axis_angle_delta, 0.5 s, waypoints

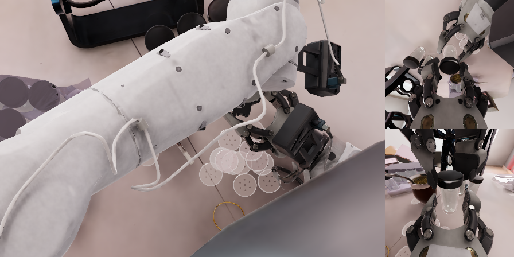R 328 -136 89, 91 41 6, 41 -91 0, 63. L 328 -135 139, 1 0 -100, -83 55 -1, 45. Camera 197 17 978, 13 -8 -99, -49 -87 0

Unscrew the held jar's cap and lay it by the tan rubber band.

right position: -0.1 0.0 -4.2; rotation: -0.36 0.93 -0.01 7.7; gripper: 6.0
left position: -0.3 -0.1 -4.7; rotation: -0.18 0.92 0.34 0.7; gripper: 3.0
